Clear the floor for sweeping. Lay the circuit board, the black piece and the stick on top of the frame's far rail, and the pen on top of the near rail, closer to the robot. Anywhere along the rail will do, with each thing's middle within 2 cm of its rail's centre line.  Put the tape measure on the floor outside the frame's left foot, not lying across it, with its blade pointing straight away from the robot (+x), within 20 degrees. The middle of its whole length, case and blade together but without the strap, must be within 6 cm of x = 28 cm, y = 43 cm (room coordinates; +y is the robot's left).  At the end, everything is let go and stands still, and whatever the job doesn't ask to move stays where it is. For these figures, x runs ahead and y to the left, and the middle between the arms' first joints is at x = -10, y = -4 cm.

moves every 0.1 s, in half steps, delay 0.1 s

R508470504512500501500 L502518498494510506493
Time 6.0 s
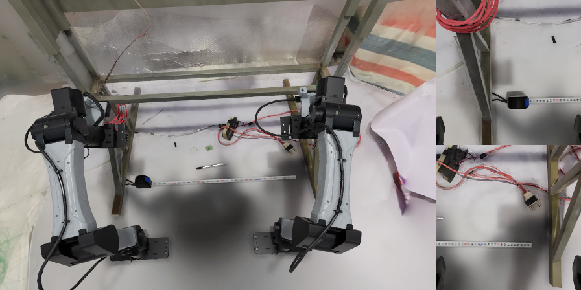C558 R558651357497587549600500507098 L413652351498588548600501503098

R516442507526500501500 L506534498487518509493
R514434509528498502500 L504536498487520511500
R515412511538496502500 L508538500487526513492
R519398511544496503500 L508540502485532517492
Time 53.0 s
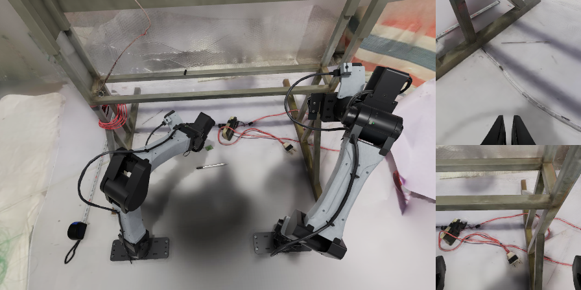C558 R570622362496557582600500504098 L447695386439553558570502571008

L466536538504484502500
L466538538502484500500
L463540546504484498500
L457550556502482496500
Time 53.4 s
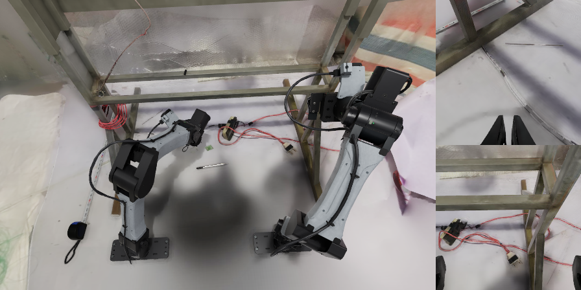C558 R570622362496557582600500504098 L442702393434553553564502577008

L464544538500486498500
L464544536498488498500
L466540540500490498500
L461542546500488498500
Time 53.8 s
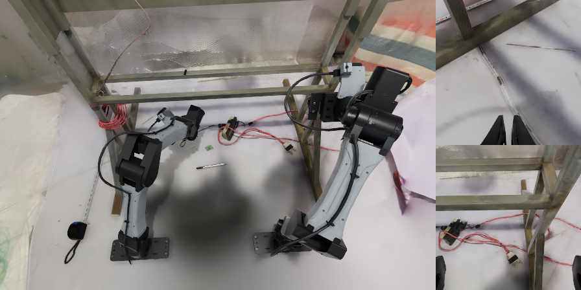C558 R570622362496557582600500504098 L436709400431555548558501582008

L460544536498490500500
L466536528498492502500
L471526522
L475518521
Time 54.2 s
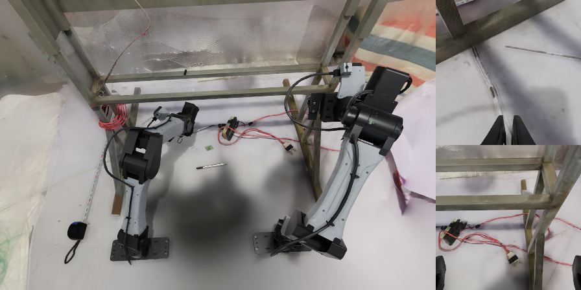C558 R570622362496557582600500504098 L431715406430557543553501585008

L477516517498498502500
L479516513
L481516511
L481518511498498504500
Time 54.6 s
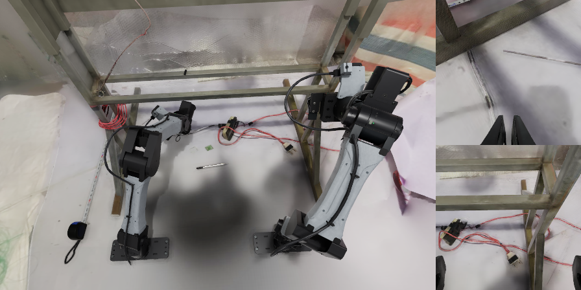C558 R570622362496557582600500504098 L428717409430557543552500585008

L481516511
L483514509498496504500
L486512505
L490508503
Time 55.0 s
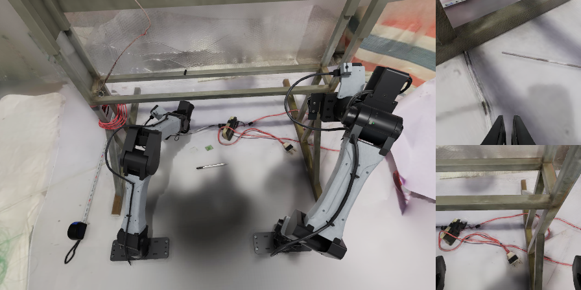C558 R570622362496557582600500504098 L427718410430557542552500586008

L490508497
L490508497
L490510497
L490510497
L490510495
L490508495
L490508495
L490508495
L490508495
L490508497
L490508497
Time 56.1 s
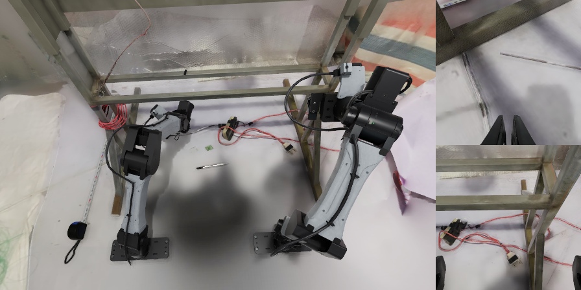C558 R570622362496557582600500504098 L427719411429557542551500586008

L492506498
L494502498
L494500498
L494500498
L494500498
L494500498
L494500498
L494502498
L496500498
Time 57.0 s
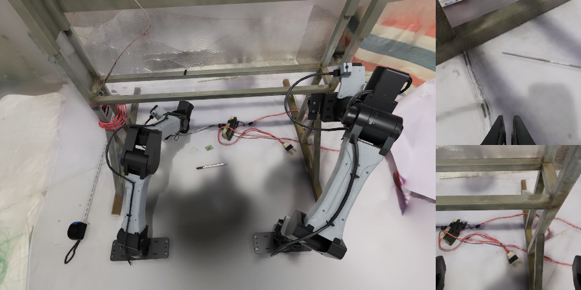C558 R570622362496557582600500504098 L426719411429557541551501586008

hold
hold
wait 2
L477510509
L457516522502496504500
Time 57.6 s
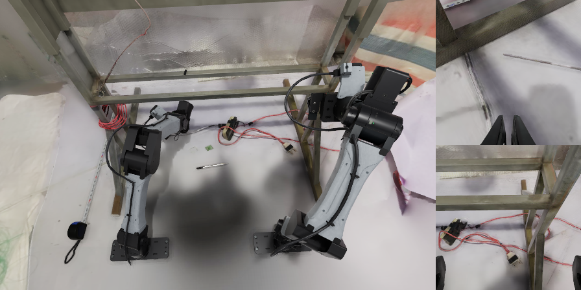C558 R570622362496557582600500504098 L425719411429556541551501586008

L438524531500494504500
L434528536498496504500
L442520541500496504500
L452514541500496504500
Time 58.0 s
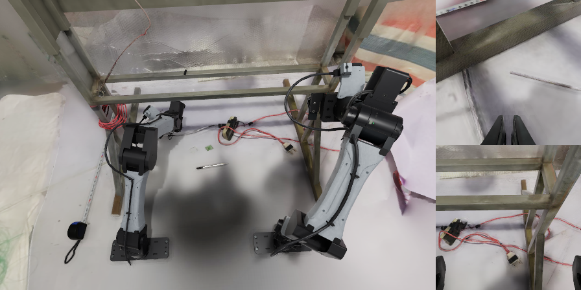C558 R570622362496557582600500504098 L415724415426555538546502589008

L472506528
L479508521502496504500
L479510519506492506500
L483508517506492504500
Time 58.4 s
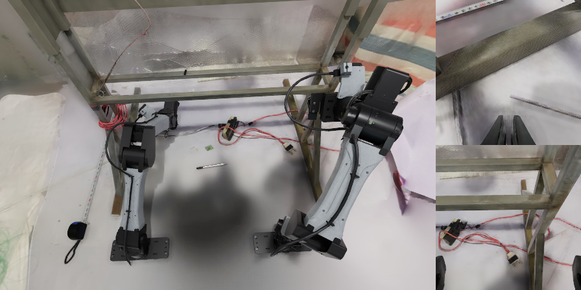C558 R570622362496557582600500504098 L409727419423554535544503590008

L487514509504494502500
L493514510
L498518508
L502522506502500496500
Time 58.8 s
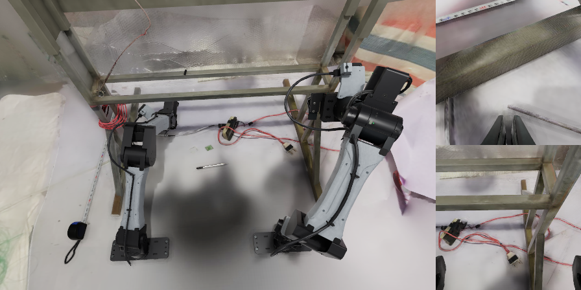C558 R570622362496557582600500504098 L407728420421551534541504591008

L502528504
L504528502500502494500
L506520504498504492500
L510514505499506490500
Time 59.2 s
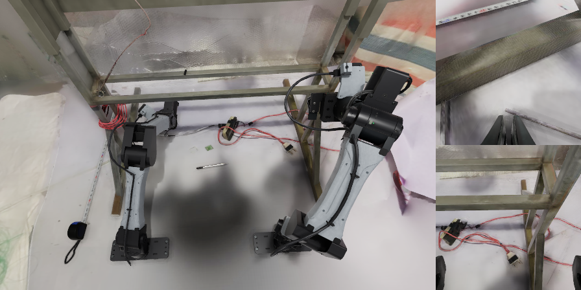C558 R570622362496557582600500504098 L407728421420550534541503591008

L510514505499504490500
L510514505497504490500
L510514505499504490500
L510514505499504490500
L508514504501504490500
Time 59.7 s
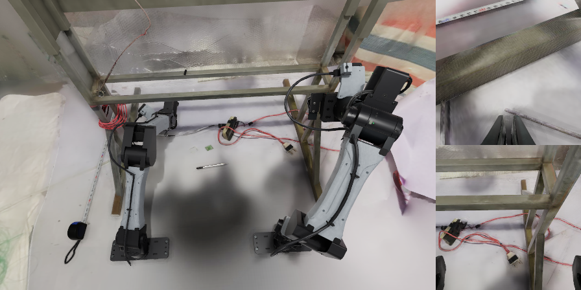C558 R570622362496557582600500504098 L407728421421550534541503591008

L508514504501504490500
L508514504501504490500
L508514504501504490500
L508514504498504492500
L508514504499504490500
L508514504501504490500
L510514505501504490500
L508514504501504490500
L508522504501504490500
L508528504499504490500
L508534502498504492500
L508522502498504492500
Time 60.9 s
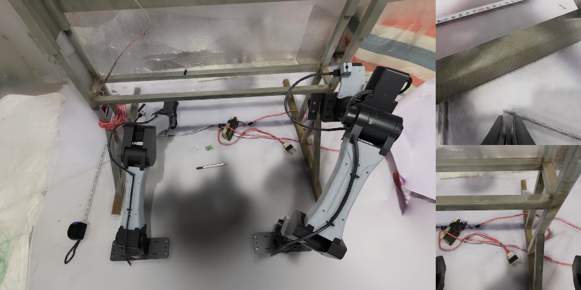C558 R570622362496557582600500504098 L407728421421550534541502591008

L508514500496504492500
L508514500496504492500
L508514500496504492500
L508514500498504492500
L508514500496504492500
L508514500496504492500
L508514500496504492500
L508512502498504492500
L508512502498504492500
L508514500496504492500
L508514500496504492500
L508514500496504492500
L508514502498504492500
L508514502498504492500
L508514500496504492500
L494526498492506496500
L480540495486510499500
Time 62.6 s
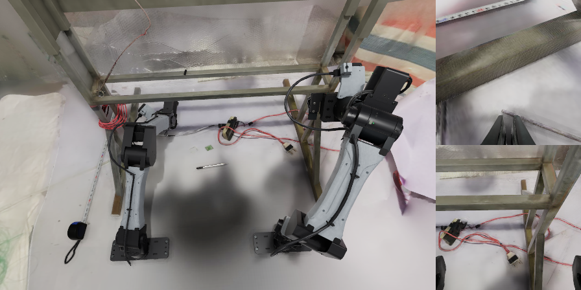C558 R570622362496557582600500504098 L407728422421550535541502591008

L473532512490514497500
L469524524490516497500
L476522535488518497500
L484520543490520497500
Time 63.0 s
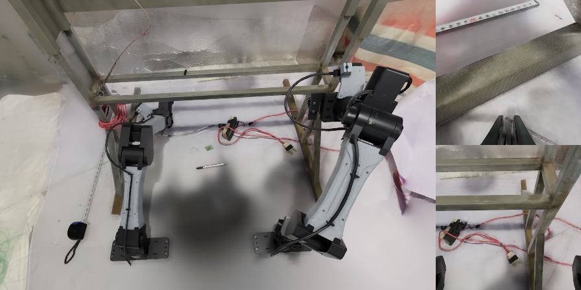C558 R570622362496557582600500504098 L401728425422549538544501590008

L493520552492522496500
L497520552492524494500
L503522554492524494500
L507522554492524494500
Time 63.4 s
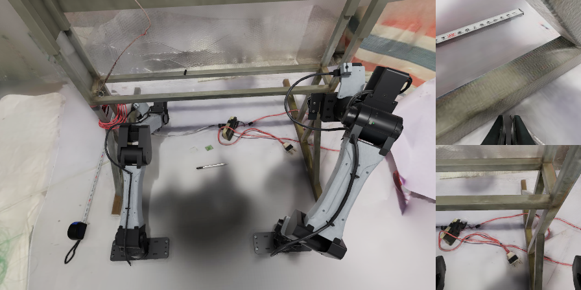C558 R570622362496557582600500504098 L398728432424549542550503587008

L513524553492524494500
L517526549492524494500
L523526547492524494500
L527526546492524494500
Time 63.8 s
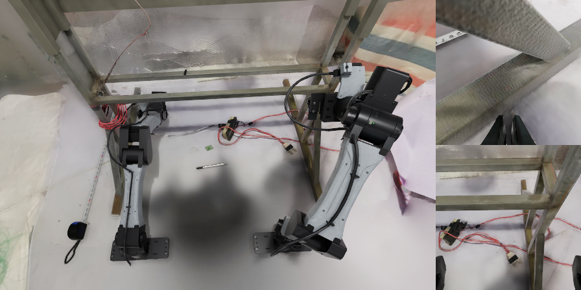C558 R570622362496557582600500504098 L398728440427550547556503583008

L532526544492524494500
L536526540492524494500
L542526538492524492500
L544528537494522492500
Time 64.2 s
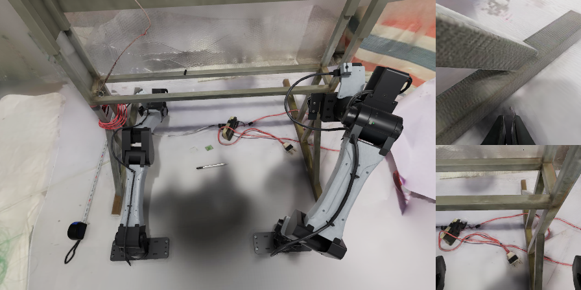C558 R570622362496557582600500504098 L399729446431550552561503579008

L542528528494520492500
L541528522494518494500
L543528520494518494500
L545526521494518494500
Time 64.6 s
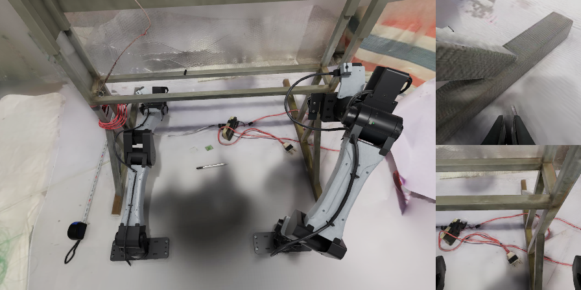C558 R570622362496557582600500504098 L401729450433551554564503576008

L547526519494518494500
L541520516496516492500
L537512514496516492500
L537514512496514492500
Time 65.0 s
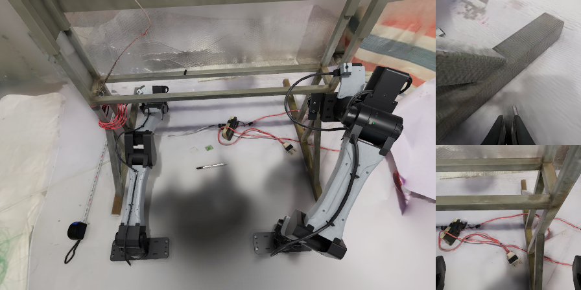C558 R570622362496557582600500504098 L401729451435551556566503575008

L535514510498514492500
L533514510498512494500
L532514508498512494500
L532514508498510496500
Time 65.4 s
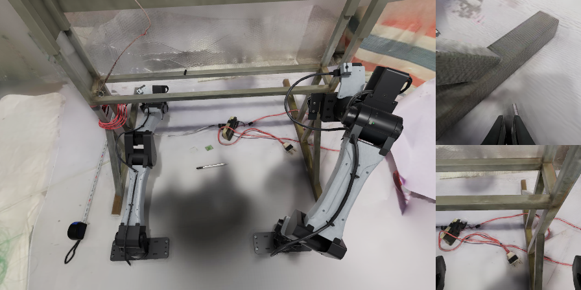C558 R570622362496557582600500504098 L402729452436552556567502574008

L530514508498510496500
L530514508498510496500
L530514508498510496500
L530514508498510496500
L532514508498510496500
L530514508498510496500
L526514505498508496500
L522514505498508496500
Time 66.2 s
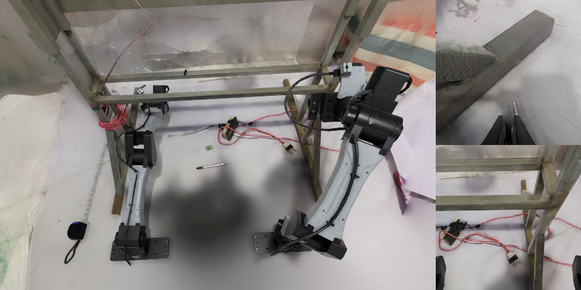C558 R570622362496557582600500504098 L403729452437552557568502573008

L520514503498508496500
L520514503498506496500
L518514501496506496500
L516514501496504498500
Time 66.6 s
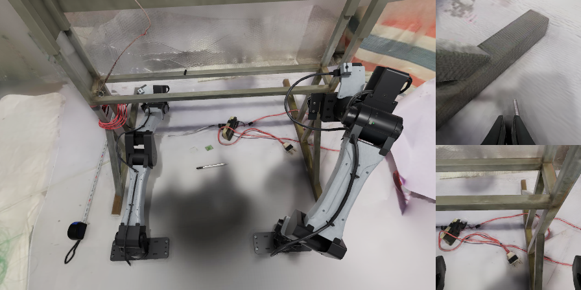C558 R570622362496557582600500504098 L404729453438553558569501572008

L516514501498504498500
L516514501
L516514499
L514514499
